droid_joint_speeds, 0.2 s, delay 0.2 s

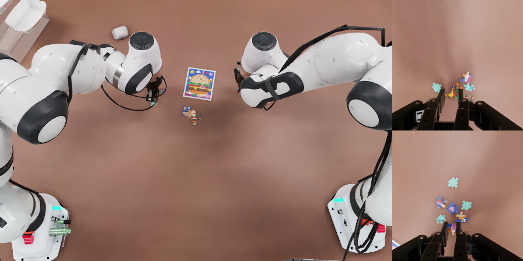R joints 37 23 1 -130 2 157 101, 426 -175 30, 4 4 -100, -89 -45 -5, 17. L joints -49 28 5 -122 -7 151 -118, 428 145 28, 1 0 -100, 99 -16 1, 22. Camera -187 17 1302, 34 -1 -94, -3 -100 0

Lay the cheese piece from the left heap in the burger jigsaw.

[0.41, -0.06, -0.14, -0.10, -0.06, 0.02, 0.73, 0.80, -0.26, 0.05, 0.03, 0.10, 0.01, -0.07, -0.46, 0.75]
